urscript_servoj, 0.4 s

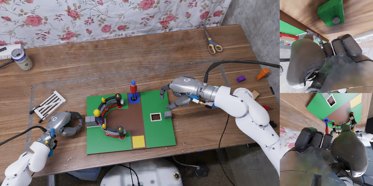R joints -61 -53 2 -126 -16 6 38, 462 -130 223, -7 36 -93, -97 -23 -2, 33, tips -69 -143 225, -65 -187 228, -24 -140 128, -9 -151 127, 10 -155 115. L joints 49 64 42 -83 11 -24 16, 507 247 31, 5 -53 -85, 100 9 0, 0, tips -58 169 201, -59 174 202, -31 151 116, -11 156 108, 6 158 101. Camera 112 38 1037, 45 -8 -89, -17 -98 0
servoj([-1.0615, -0.9179, 0.0263, -2.1954, -0.2754, 0.1070, 0.6672]) # right
rq_move(165) # right
set_thumb([-0.069, -0.143, 0.225]) # right
set_index([-0.065, -0.187, 0.228]) # right
set_middle([-0.024, -0.140, 0.128]) # right
set_ring([-0.009, -0.151, 0.127]) # right
set_little([0.010, -0.155, 0.115]) # right
servoj([0.8557, 1.1172, 0.7322, -1.4490, 0.2002, -0.4142, 0.2880]) # left
rq_move(255) # left
set_thumb([-0.058, 0.169, 0.201]) # left
set_index([-0.059, 0.174, 0.202]) # left
set_middle([-0.031, 0.151, 0.116]) # left
set_ring([-0.011, 0.156, 0.108]) # left
set_little([0.006, 0.158, 0.101]) # left

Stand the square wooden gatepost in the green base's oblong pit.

servoj([-1.3044, -1.0870, 0.2113, -2.2996, -0.5724, 0.0290, 0.6792]) # right
rq_move(141) # right
set_thumb([-0.069, -0.141, 0.226]) # right
set_index([-0.066, -0.189, 0.228]) # right
set_thumb([-0.058, 0.168, 0.201]) # left
